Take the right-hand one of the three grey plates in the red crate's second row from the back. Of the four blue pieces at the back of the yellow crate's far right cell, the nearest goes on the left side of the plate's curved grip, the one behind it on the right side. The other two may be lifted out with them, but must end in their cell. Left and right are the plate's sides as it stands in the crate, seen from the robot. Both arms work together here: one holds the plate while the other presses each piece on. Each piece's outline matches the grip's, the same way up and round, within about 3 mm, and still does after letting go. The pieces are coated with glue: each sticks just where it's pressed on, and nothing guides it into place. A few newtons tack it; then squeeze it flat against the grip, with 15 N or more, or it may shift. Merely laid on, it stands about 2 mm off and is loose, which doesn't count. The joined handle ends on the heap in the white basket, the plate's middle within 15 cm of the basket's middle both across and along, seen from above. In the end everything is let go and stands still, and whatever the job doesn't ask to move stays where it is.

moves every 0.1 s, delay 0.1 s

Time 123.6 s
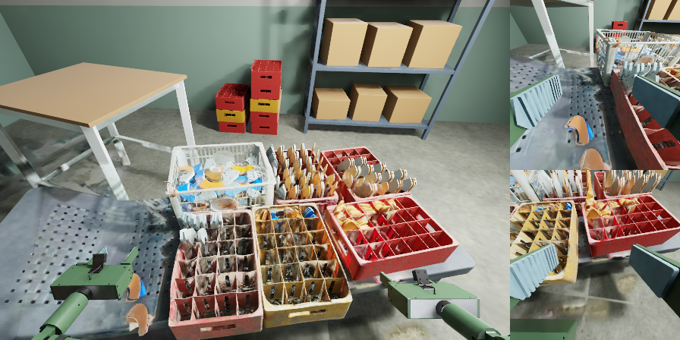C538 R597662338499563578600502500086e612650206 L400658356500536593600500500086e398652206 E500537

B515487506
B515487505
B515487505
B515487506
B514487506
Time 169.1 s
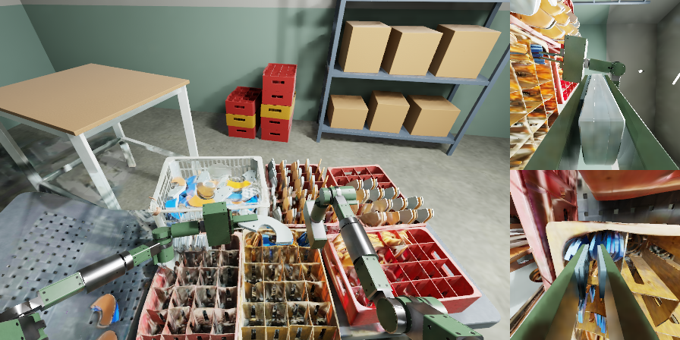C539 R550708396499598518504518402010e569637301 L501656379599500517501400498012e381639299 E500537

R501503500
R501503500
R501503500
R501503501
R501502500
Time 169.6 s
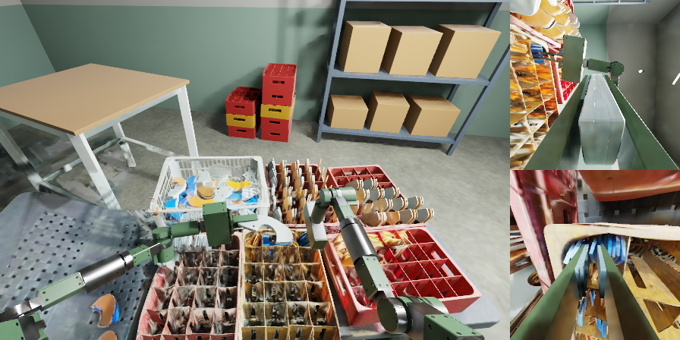C539 R550709396499598518504518402010e569637301 L501656379599500517501400498012e381639299 E500537

R501502500
R501503500
R501503500
hold
hold
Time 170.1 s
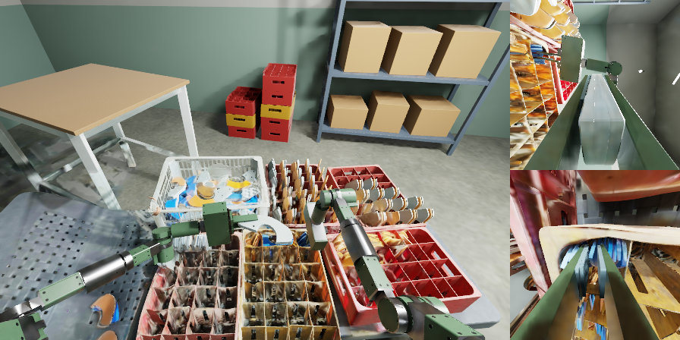C539 R551711396499598518504518402010e570637301 L501656379599500517501400498012e381639299 E500537

hold
hold
R498499500500500500491
R497498500500500500491
R500497500498500500500
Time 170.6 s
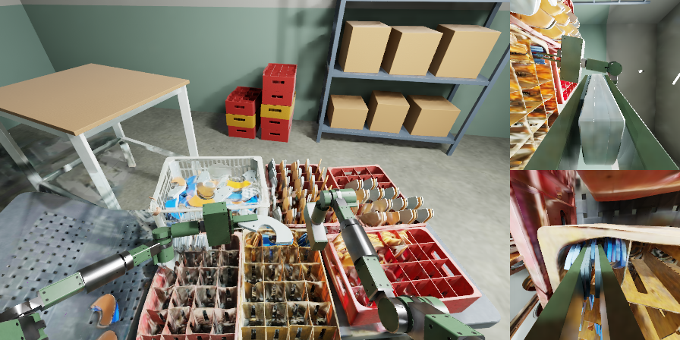C539 R551711396499598517504517402004e570637302 L501656379599500517501400498012e381639299 E500537

R504497501496501499500
R502490501492501499500
R499483500489500500498
R498471500491499500498
R496462500494499500498
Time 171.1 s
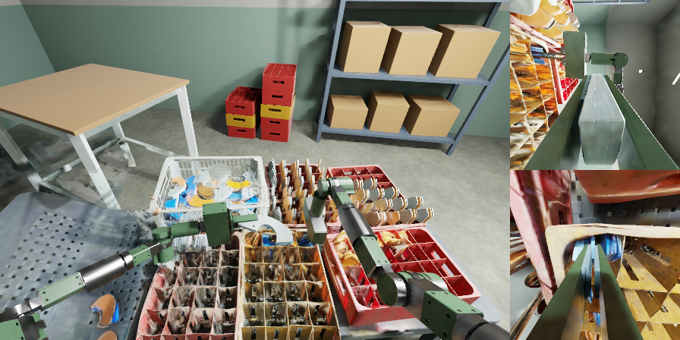C539 R551706396500600504504504400004e570629310 L501656379599500517501400498012e381639299 E500537

R497453502
R500445503
R500448498505496504498
R500453494509493507498
R498463488514488511498
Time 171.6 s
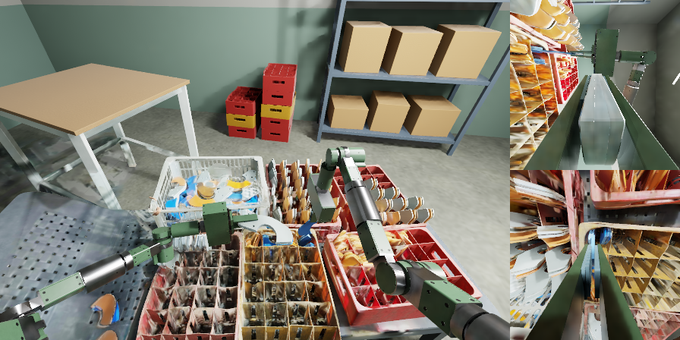C539 R551678396496600506508507401004e570626312 L501656379599500517501400498012e381639299 E500537

R496469486520483515498
R496472485522482517498
R496473485522481517498
R496473485522481517498
R496472485521482517498e505520471
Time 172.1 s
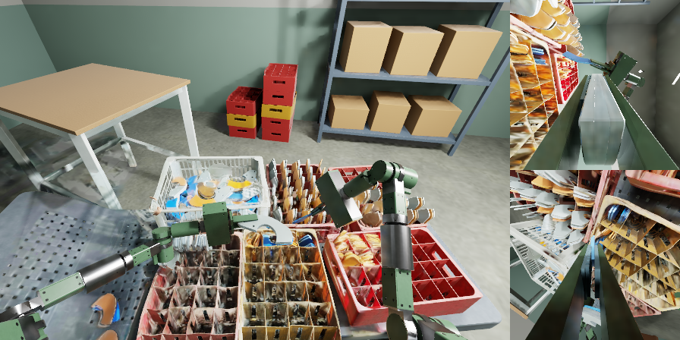C539 R547660389460585535533549419004e574644294 L501656379599500517501400498012e381639299 E500537

R494474484521482518498e503516474
R491476483520481519498
R483482482518480520498
R478487483517480521498
R477490482517480522498
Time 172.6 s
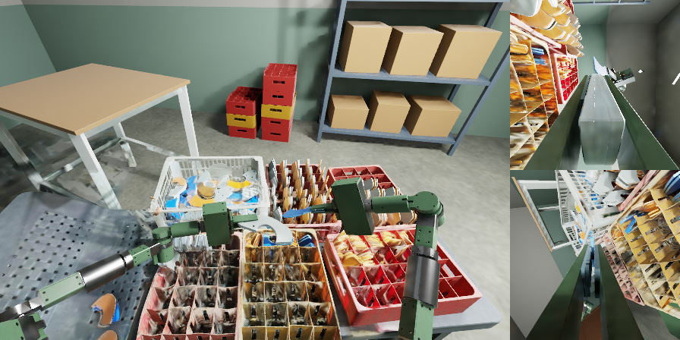C539 R541647380421548539532586459004e577652283 L501656379599500517501400498012e381639299 E500537

R478490481516480522498
R479490483515481520498
R480490485515481519498
R487500490511487513498
R495510495506493508498
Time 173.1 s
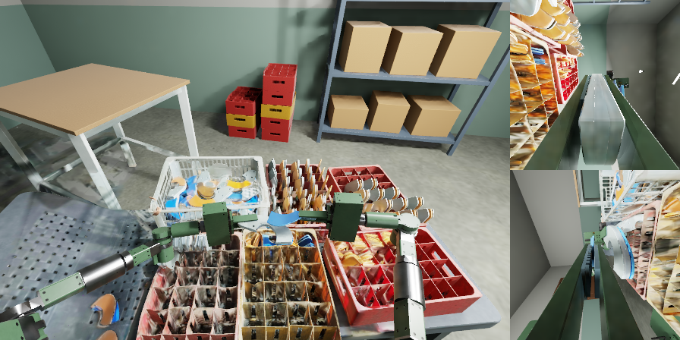C539 R530643371401506514505600495004e577651283 L500656379599500517501400498012e381639299 E500537

R498513498502497503498
R499513500
R499507500
R500502499
hold
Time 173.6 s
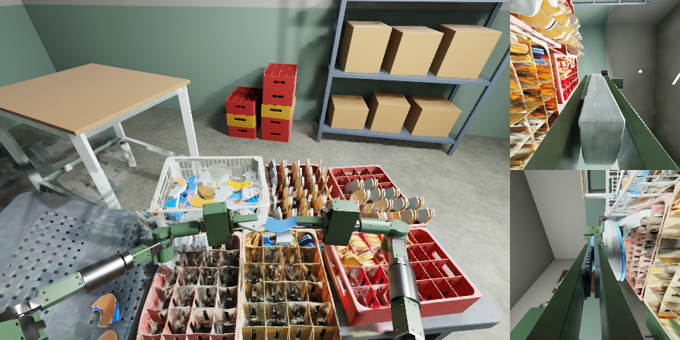C539 R529648370400500509500600499004e577651284 L501656379599500517501400498012e381639299 E500537

hold
R498507498500501501498
R496515497501502502498
R498514497500502501514
R502510499499501500505
R502505500500500500504
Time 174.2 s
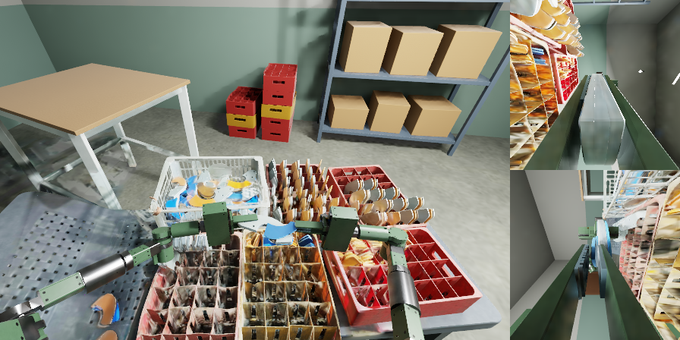C539 R529653369401500512500600499011e577652281 L501656379599500517501400498012e381639299 E500537

R500501500500500500506
R500499499500500500508
R501498499500500500505
R509498499499500499500
R516498498499501498500
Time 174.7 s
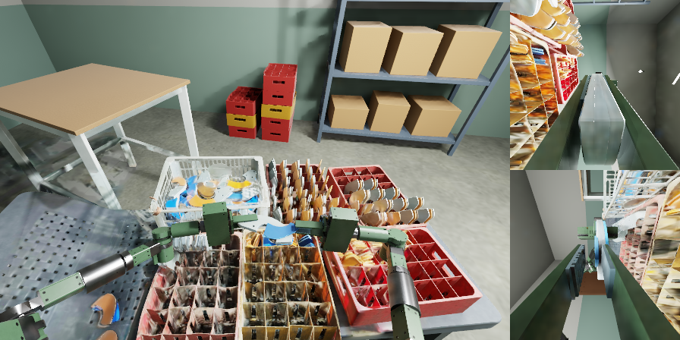C539 R529653369401500512500600499020e577653281 L501656379599500517501400498012e381639299 E500537

R509496498493504491505
R500493498487507484505
R495488499485509479508
R492485499483510476507
R491485499483511475508
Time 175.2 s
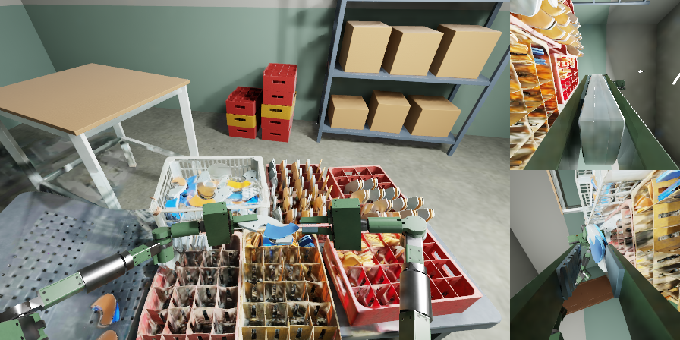C539 R533651368405524520520596479029e577654278 L501656379599500517501400498012e381639299 E500537

R491486499483511475506
R491488500483512475506
R492490500484514475505
R492493499485515475500
R491497499485516476500
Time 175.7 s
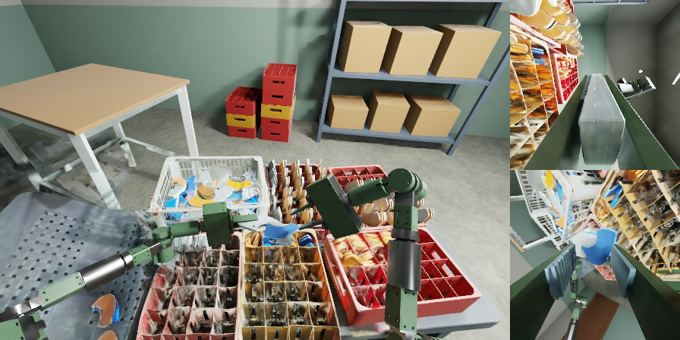C539 R528645367438575522551560438041e571646290 L501656379599500517501400498012e381639299 E500537

R491497499485516475505
R491495499485515475505e484467533
R491495500486515476505e483464531
R493496500487516476500
R493502500491511483500
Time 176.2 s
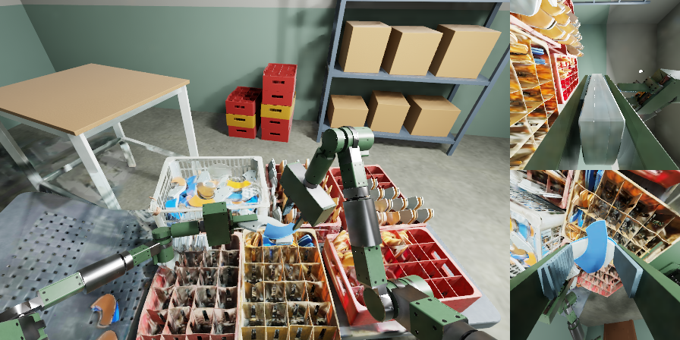C539 R523644367485599508544514411049e562631306 L500656379599500517501400498012e381639299 E500537

R494508501494506490500
R498512499497503495500
R502512499
R502506500
hold
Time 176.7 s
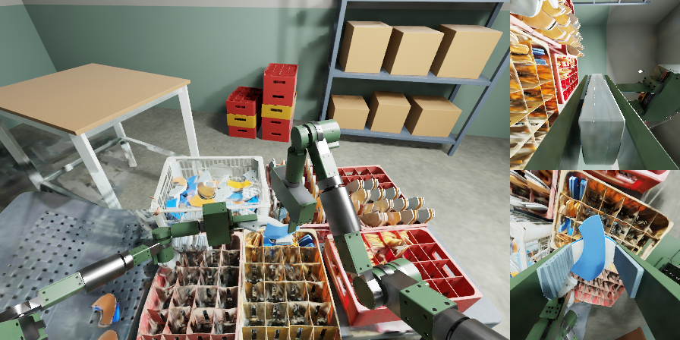C539 R521648366499600501537501407049e556625308 L500656379599500517501400498012e381639299 E500537

hold
hold
R502509501500499501500
R503517501501498501500
R502516500501499500495
R501513499500500500495
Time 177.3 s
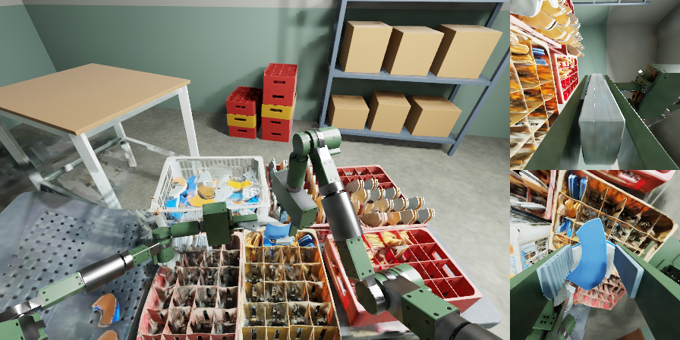C539 R522653367498600502538502408048e558627307 L500656379599500517501400498012e381639299 E500537

R500507499499500500490
R500503500499500500491
R500500500500500500478
R500500500500500500480
R499497500500500501485e506499504
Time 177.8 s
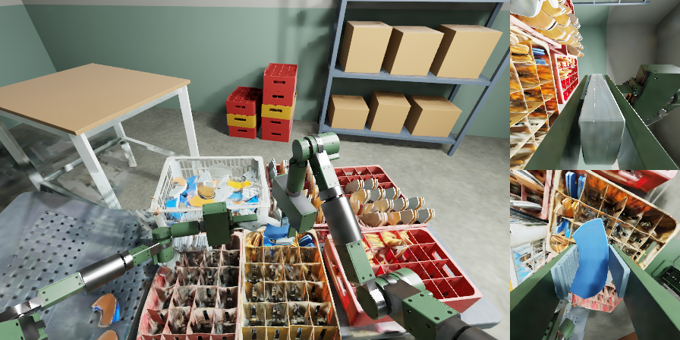C539 R523656366498600501538502408035e558629306 L500656379599500517501400498012e381639299 E500537

R498494500501500501485e506498505
R499491501501499500485
R499488500500498500490
R499492502500487500490
R498497505500477499490
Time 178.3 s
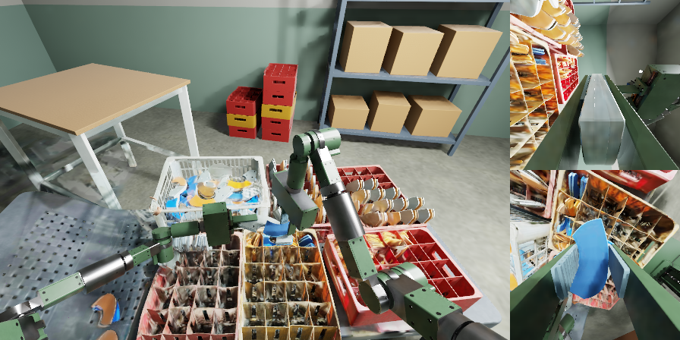C539 R522652366497600502544503410035e560627308 L500656379599501517501400498012e381639299 E500537

R497499505500472499490
R496499504501468500490
R496499504501467500490
R496499504500468499490
R496499504500468499490
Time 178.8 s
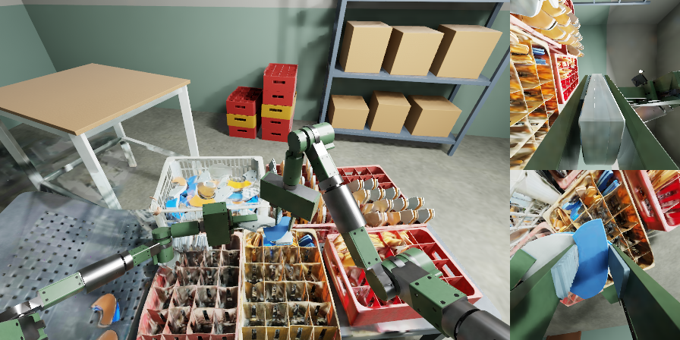C539 R519652368498600501587502450035e564624313 L500656379599501517501400498012e381639299 E500537

R496499505501467500490
R495499504501468500490
R495499504500468499490
R496499504500467499490
R496499504501468500490
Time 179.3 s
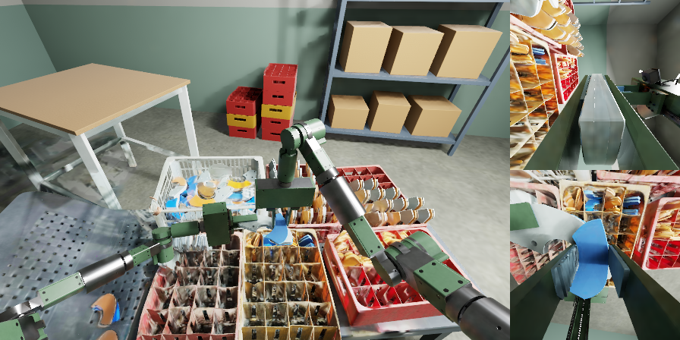C539 R517652370498600500600502506035e567620317 L500656379599501517501400498012e381639299 E500537

R495499504501468500490
R495499504500468499490
R496500504500472499490e496495502
R497501504501477500490e495498500
R498505501500488500490
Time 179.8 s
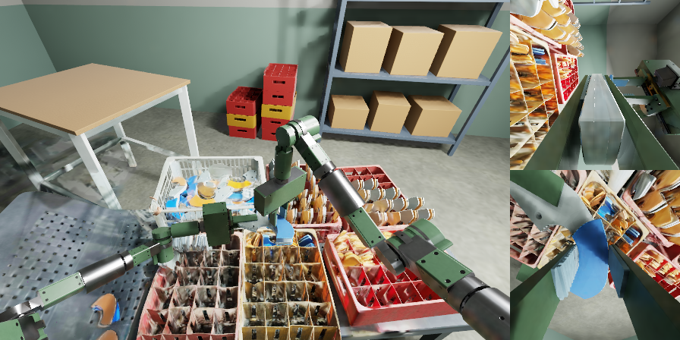C539 R516651373499600501575500566035e569615320 L500656379599501517501400498012e381639299 E500537

R499506499499497500490
R500503499
hold
hold
hold
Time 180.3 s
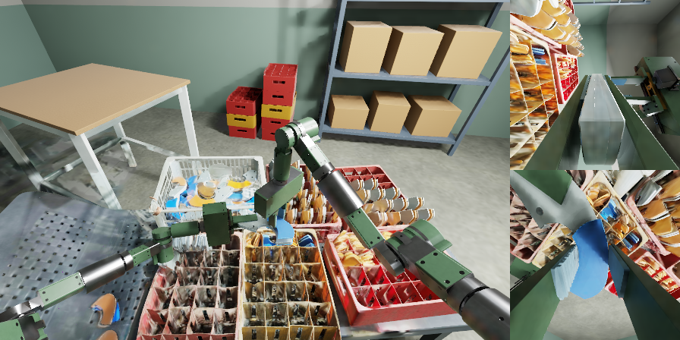C539 R515653373499600501571500571035e569616320 L500656379599501517501400498012e381639299 E500537

R498501500
R496501499501500500490
R497501499
R499502499501499499490
R500502500
R499501500e493503496
Re494502496
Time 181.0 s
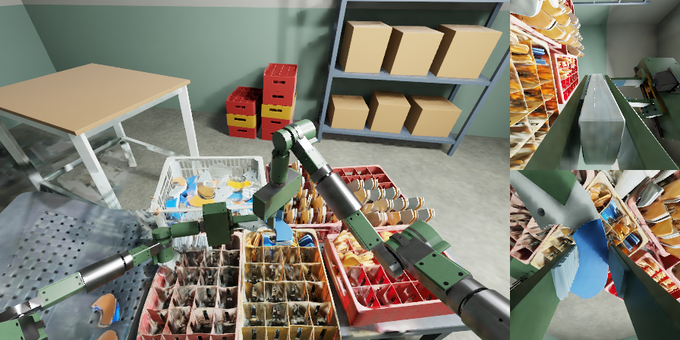C539 R514654372500600502570498571035e568616320 L500656379599501517501400498012e381639299 E500537

hold
hold
hold
hold
hold
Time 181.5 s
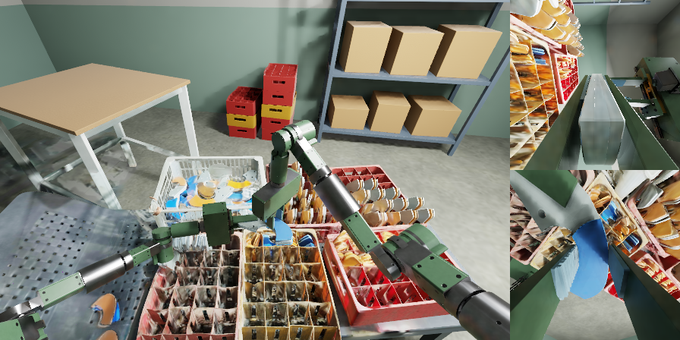C539 R514654372500600502570499572035e567617319 L500656379599501517501400498012e381639299 E500537

R502501500
R505502500499502500490
R504502499
R502501499
hold
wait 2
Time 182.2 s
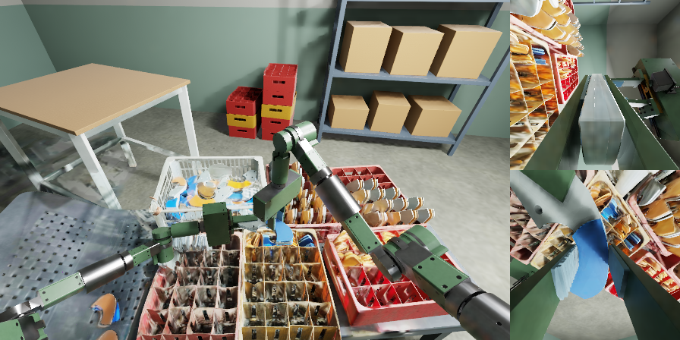C539 R514655372500600501570499571035e567618318 L500656379599501517501400498012e381639299 E500537

hold
R499500500
R497500499
R498500500501499500490
R498499501
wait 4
R501500500
R502500501
R502500501
R502500501501501499490
hold
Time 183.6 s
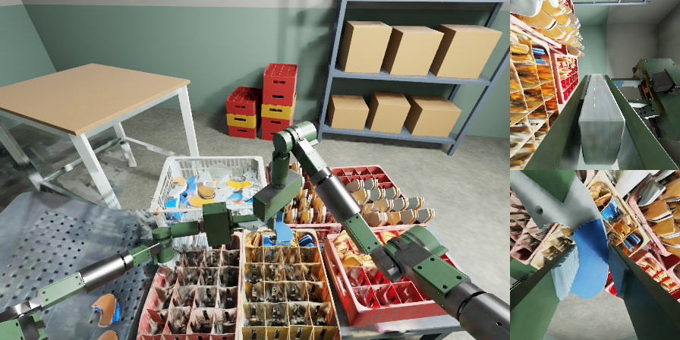C539 R514655372500600502570499571035e567618318 L500656379599501517501400498012e381639299 E500537

hold
hold
hold
R500500501
hold
R499499500501500500490
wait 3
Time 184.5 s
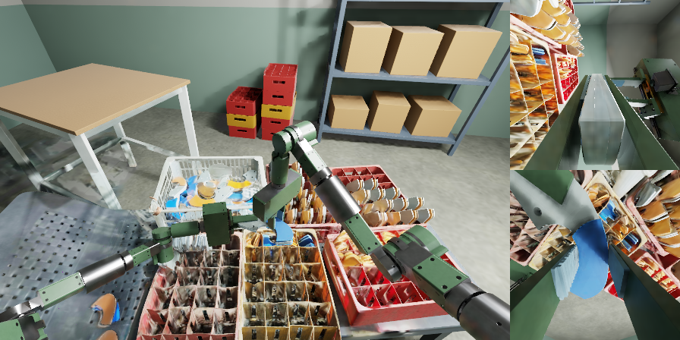C539 R514654372500600503571497571034e567618318 L500656379599501517501400498012e381639299 E500537

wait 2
R500501500
R500503500
R499504499
R499502499
R501502500
R502503501
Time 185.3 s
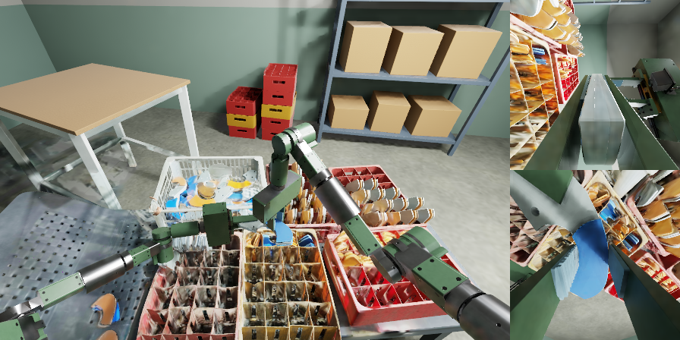C539 R514655372500600504571497571034e567619318 L500656378599501517501400498012e381639299 E500537

R502503501e495502496
R501502500e494502496
R500500500
R500500500
hold
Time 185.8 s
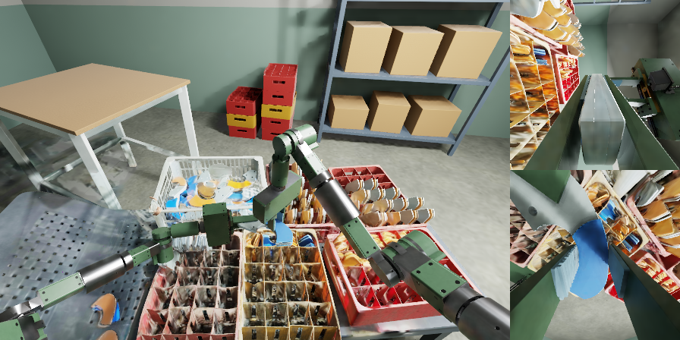C539 R514656372500600504571497570034e566620317 L500657379599501517502400498012e381639299 E500537

hold
R501503500
R502506500
R503506500499501499490
R503505501
R502504501
R501504501
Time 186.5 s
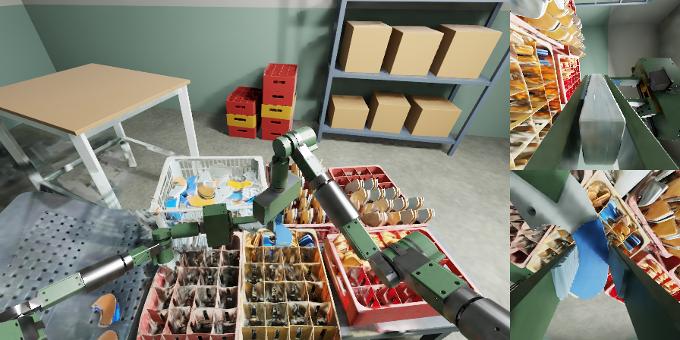C539 R514658373500600503571498571035e566620316 L500658379598502518503400497012e381639299 E500537

R501504500
R502504500e496505495 L500498500
R502503501e496504496 L500498500
L500498500
L500497500
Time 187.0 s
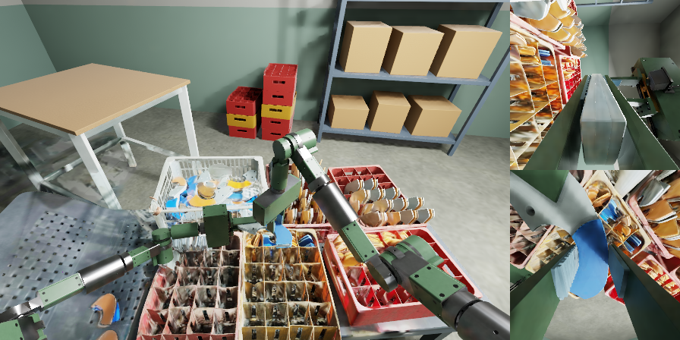C539 R514659373500600503571498571035e565621315 L500659379598503518503400497012e381639299 E500537

L500497500
L500497499
L501497499
R502501500 L500498500
R502501500 L500497500
L501497500
L501497500
L500497500
L500497500
L500497499
R502502500 L500497500
R502503500 L500497500
R502502501 L501497499
R502501501 L501497500
R502501500 L500497500
L500497500
R502501501 L501497500
R502501501 L500497500
L500497500
L501497499
L500496500
L500497500
L500497500
L500496500
R500494500 L500501499
R499488500 L498506500500500501490
R499489500501500500490 L499503500
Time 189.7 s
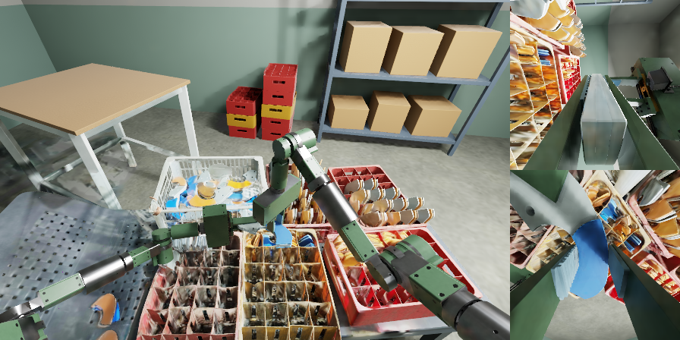C539 R514658373500600503571498570035e565621315 L500658378598502517502400498012e381639299 E500537

R499490499 L500501500
R499493499500500501514
R499495500
R499493500500500500506
R500490499 Le496496503
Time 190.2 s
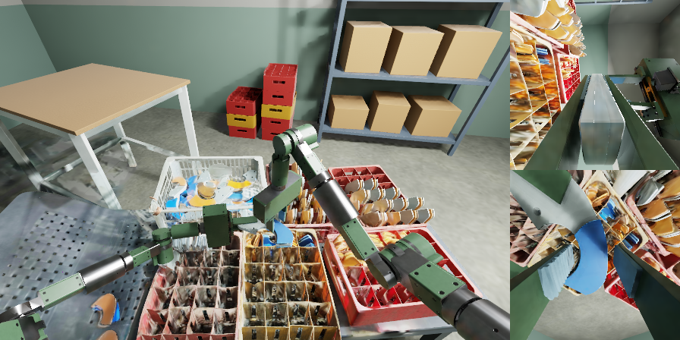C539 R515656372501600503571497570048e565620316 L500658378599502517502400498012e381639299 E500537

R500484498500498500500 Le496496503
R499479497500496500500e493492502
R499479494500490500500e495494502 L500499499503500501490
R498482490500485500500 L499498498505500501490
R498483489500483499500 L498499492515502502490
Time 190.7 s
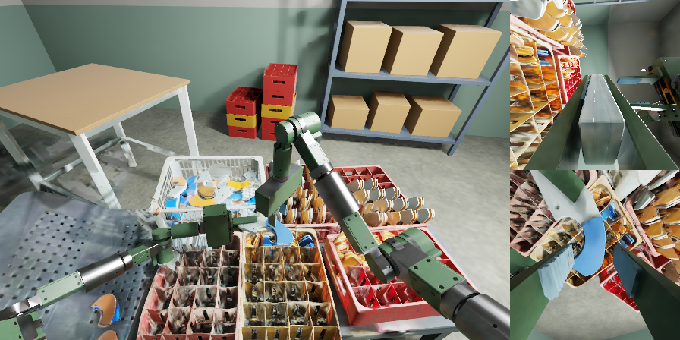C539 R515646370501600503562497578048e563617318 L500658378599502517503400494012e380639299 E500537

R497483487500481499500 L498499488525503504490
R496482487500481500500 L498500485529503505490
R496482487499481500500 L497500483532503505490
R496487487499481500500 L497500483533504506490
R497491487500481500500 L498500483533504506490
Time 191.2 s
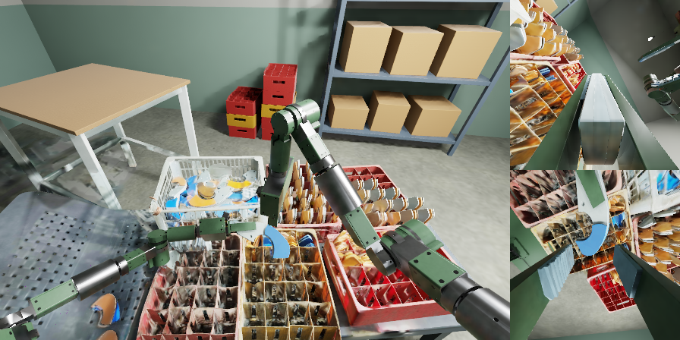C539 R513638364500600503533497594048e564614320 L499657372599503513509414451012e379641296 E500537

R497498486500481500500 L498499484533504505490
R496505486499481500500 L498499484532504505490
R496505486499481500500 L498500483532503505490
R497505486499481500500 L498500483533503506490
R497505487500481500500 L498499483533504506490
